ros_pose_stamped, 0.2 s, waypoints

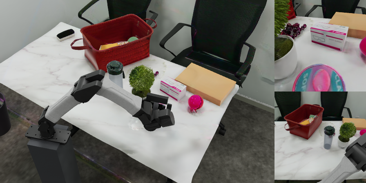R 466 199 40, 4 94 -35, 100 -6 -4, 74. Camera 592 -787 1120, -16 71 -69, 98 22 0
pose: {position: {x: 0.4661, y: 0.1995, z: 0.0398}, orientation: {x: -0.604, y: -0.555, z: -0.405, w: 0.404}}
gripper: {position: 0.0738}

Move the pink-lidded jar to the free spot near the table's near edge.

pose: {position: {x: 0.4681, y: 0.2044, z: 0.0473}, orientation: {x: -0.598, y: -0.563, z: -0.408, w: 0.398}}
